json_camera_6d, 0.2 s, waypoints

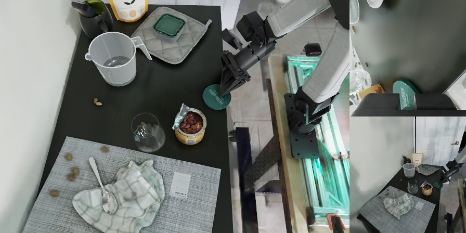R 143 -69 806, -70 55 46, 62 14 77, 0. Camera 703, 0 -46 -89
{"arm": {"position": [0.143, -0.069, 0.806], "rotation": [-0.358, -0.824, 0.438, 0.617, 0.143, 0.774], "gripper": 0.000}}

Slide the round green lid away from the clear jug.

{"arm": {"position": [0.140, -0.083, 0.798], "rotation": [-0.358, -0.859, 0.367, 0.592, 0.095, 0.800], "gripper": 0.000}}
